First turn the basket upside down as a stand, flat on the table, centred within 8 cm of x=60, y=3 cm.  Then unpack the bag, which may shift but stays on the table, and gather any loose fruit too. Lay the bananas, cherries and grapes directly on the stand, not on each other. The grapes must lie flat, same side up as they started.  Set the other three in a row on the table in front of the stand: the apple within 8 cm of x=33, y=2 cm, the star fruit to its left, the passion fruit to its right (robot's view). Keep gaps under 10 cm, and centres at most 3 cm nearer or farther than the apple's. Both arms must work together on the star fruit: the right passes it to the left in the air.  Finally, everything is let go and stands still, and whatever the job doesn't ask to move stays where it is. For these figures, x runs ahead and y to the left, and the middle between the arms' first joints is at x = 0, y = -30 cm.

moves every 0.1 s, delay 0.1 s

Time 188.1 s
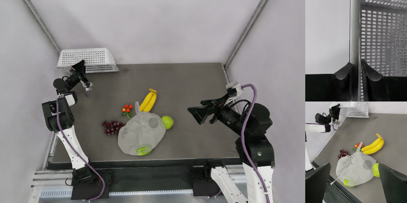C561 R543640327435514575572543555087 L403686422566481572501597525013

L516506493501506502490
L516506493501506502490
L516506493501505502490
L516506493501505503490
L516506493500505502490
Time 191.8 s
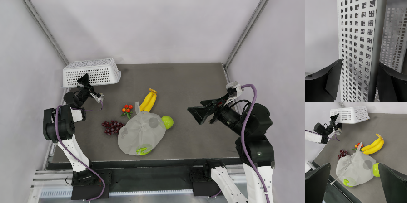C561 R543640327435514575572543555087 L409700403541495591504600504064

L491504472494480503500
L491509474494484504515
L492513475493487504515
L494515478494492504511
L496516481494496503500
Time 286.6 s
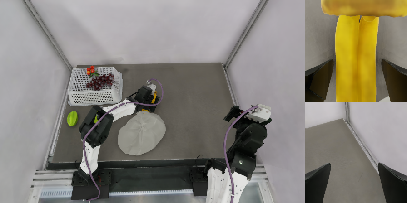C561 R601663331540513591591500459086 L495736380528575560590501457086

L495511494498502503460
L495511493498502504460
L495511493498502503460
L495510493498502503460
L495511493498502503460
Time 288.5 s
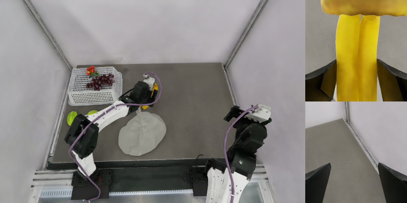C561 R601663331540513591591500459086 L496712378536562570589498455065

L495498491
L495497492
L496497492
L496496492
L496496492
L496496492
L496496492
L496496492
L497495493
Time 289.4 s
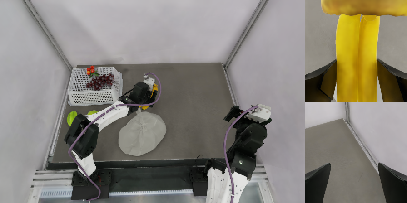C561 R601663331540513591591500459086 L496713378536562569589498455065

L498494496
L499495498
hold
L499501498
L499501498
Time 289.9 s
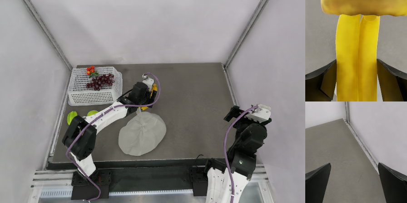C561 R601663331540513591591500459086 L495711377536562570589498455065

L499501498
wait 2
L496496503500500500490
L492491507501499500490
L481479518503497499490
L473467527504495498490
L455454541506492498490
L444442551508490497490
L435443553508489499490
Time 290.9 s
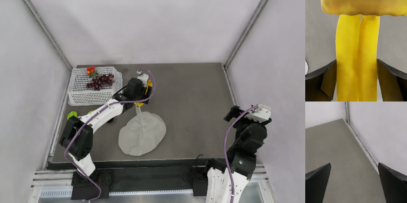C561 R601663331540513591591500459086 L487706383532560573592498461065

L430450550507489500490
L425464545503490502490
L421475541500490504490
L417484538498490504490
L415492536496490505490
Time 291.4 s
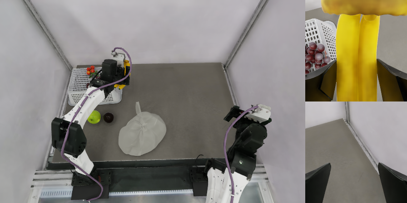C561 R601663331540513591591500459086 L457687400518553583598499479065

L413503530494491505490
L411509525492491505490
L410513519492491504490
L410513516492491503490
L412522512490492502490
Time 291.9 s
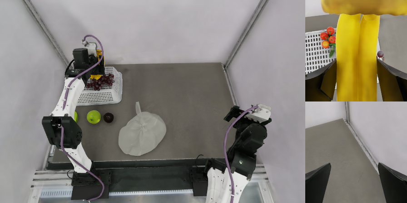C561 R601663331540513591591500459086 L417682410499555583600503499065

L414530509489492501490
L424538505488494500490
L435543501487495499490
L454537500489498499490
L469529501492500499490
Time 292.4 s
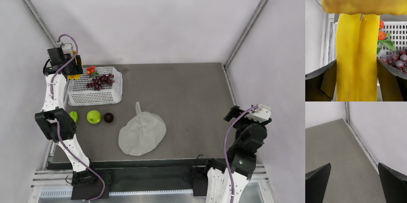C561 R601663331540513591591500459086 L387690410488564576599504513065

L484519503495502499490
L493512504497502499490
L495509506
L495510505
L495510505
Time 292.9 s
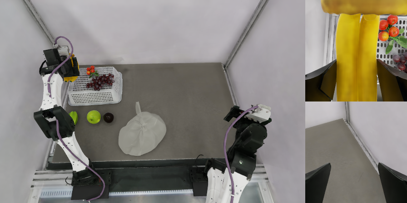C561 R601663331540513591591500459086 L384692409488566574599504513065

L495511505
L495511505
L495511506
L495511506
L495511506
L495511506
L495512506
L495512504
L496509501
L496504500
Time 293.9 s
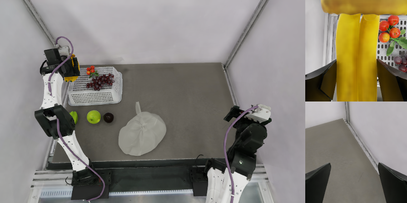C561 R601663331540513591591500459086 L384694410489567573599504512065

L497501500
L497501500
L497501500
L496501500
L496501500
L497501500
L497501501
L498501501
L498501501
L498501501
L498502501
L498506502
L498509502499501500490
L497519504497501499490
L497528505495501499490
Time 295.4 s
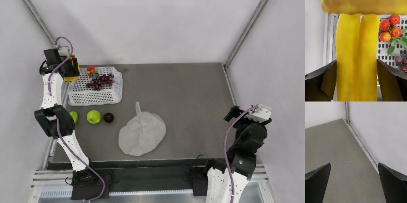C561 R601663331540513591591500459086 L384695410489568573599504511065

L497538506493500498490
L497541506493500498490
L497535504494500498490
L497529503495500499490
L498519502497500499490
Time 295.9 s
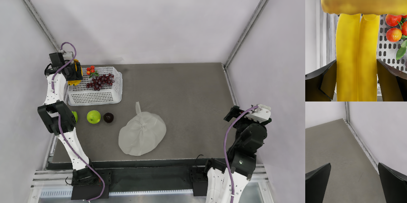C561 R601663331540513591591500459086 L383710411492575566599502510065

L498514502
L498513502
L498513502498500499490
L498513502498500499522
L498512502498500499522
